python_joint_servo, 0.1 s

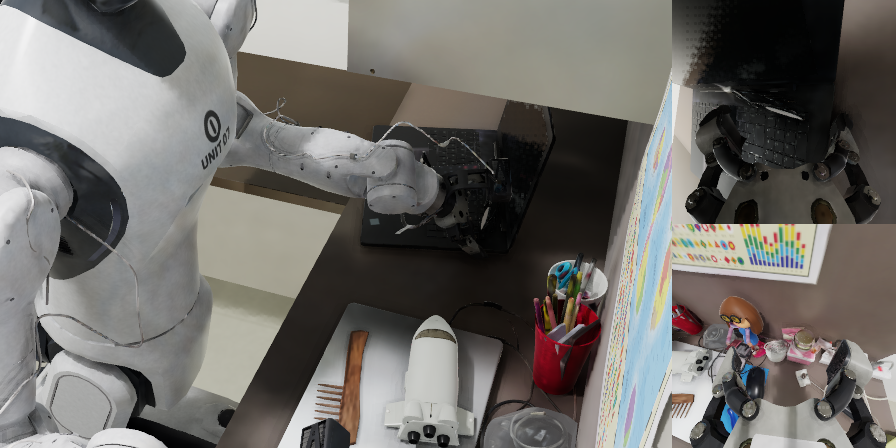R joints -85 -76 122 -127 -50 -27 60, 459 -347 276, 94 25 -25, 25 -97 1, 120. L joints 95 -71 -88 -108 101 22 -62, 396 444 32, 55 54 -64, 31 -84 -45, 120. Camera 536 -710 967, -26 72 -64, 94 34 0
right.servo_j([-1.492, -1.335, 2.122, -2.225, -0.865, -0.464, 1.053])
right.gripper.move(0.120)
left.servo_j([1.664, -1.247, -1.543, -1.893, 1.765, 0.387, -1.079])
left.gripper.move(0.120)

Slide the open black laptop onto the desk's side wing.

left.servo_j([1.670, -1.226, -1.586, -1.881, 1.747, 0.387, -1.056])
